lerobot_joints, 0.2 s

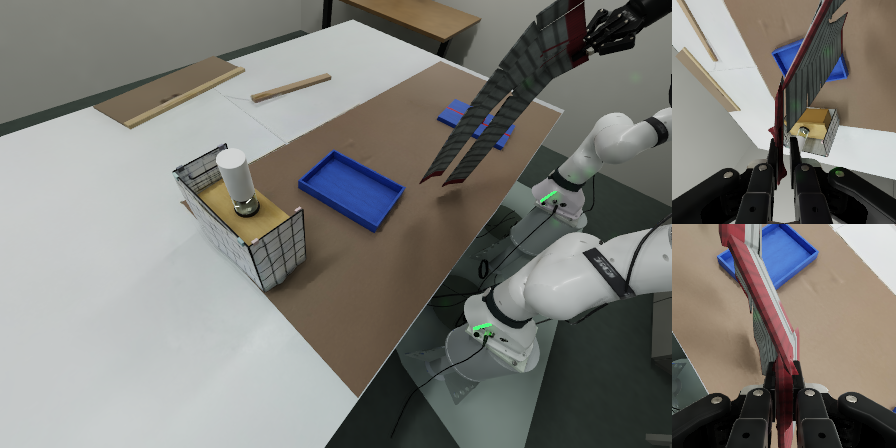R joints 13 -43 26 -118 21 115 -20, 283 -8 485, 45 40 -80, 79 -60 14, 12. L joints -9 -19 -38 -74 30 71 74, 334 159 621, 55 35 -76, -83 35 -43, 12. Camera 264 981 717, 32 -49 -81, -74 -66 11
{"right_j1.pos": 12.5, "right_j2.pos": -42.9, "right_j3.pos": 25.5, "right_j4.pos": -118.3, "right_j5.pos": 21.5, "right_j6.pos": 115.4, "right_j7.pos": -20.4, "right_grip.pos": 14, "left_j1.pos": -9.4, "left_j2.pos": -19.2, "left_j3.pos": -37.7, "left_j4.pos": -73.9, "left_j5.pos": 30.2, "left_j6.pos": 70.7, "left_j7.pos": 74.0, "left_grip.pos": 14}

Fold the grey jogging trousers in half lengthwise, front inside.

{"right_j1.pos": 13.9, "right_j2.pos": -34.9, "right_j3.pos": 22.3, "right_j4.pos": -105.3, "right_j5.pos": 15.9, "right_j6.pos": 99.9, "right_j7.pos": -31.0, "right_grip.pos": 0, "left_j1.pos": -9.4, "left_j2.pos": -19.4, "left_j3.pos": -35.8, "left_j4.pos": -72.3, "left_j5.pos": 22.1, "left_j6.pos": 66.6, "left_j7.pos": 67.5, "left_grip.pos": 0}
